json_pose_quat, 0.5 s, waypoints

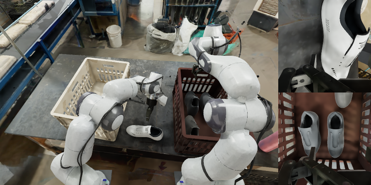R 579 -398 372, -18 -10 -98, 8 99 -12, 88. L 408 -42 127, -52 13 -85, -81 25 53, 88. Camera -113 -7 1112, 61 3 -79, 2 -100 -2
{"right": {"position": [0.579, -0.398, 0.372], "rotation": [0.090, -0.045, -0.993, 0.057], "gripper": 0.088}, "left": {"position": [0.408, -0.042, 0.127], "rotation": [0.177, 0.575, -0.769, -0.215], "gripper": 0.088}}

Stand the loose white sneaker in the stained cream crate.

{"left": {"position": [0.363, -0.081, 0.137], "rotation": [-0.024, 0.664, -0.747, 0.022], "gripper": 0.054}}
